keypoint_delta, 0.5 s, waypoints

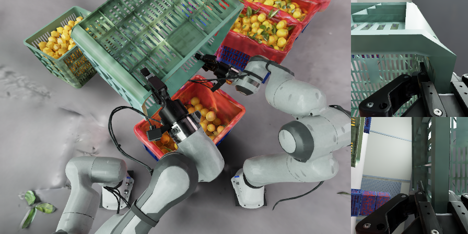R 110 679 698, -89 -26 38, 14 -94 -31, 19. L -86 412 355, -58 -32 75, 12 -95 -30, 17. Camera 1163, 0 89 46, 100 0 0

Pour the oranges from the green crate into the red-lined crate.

R485503503502522500492556517 L444485550494554517502524502
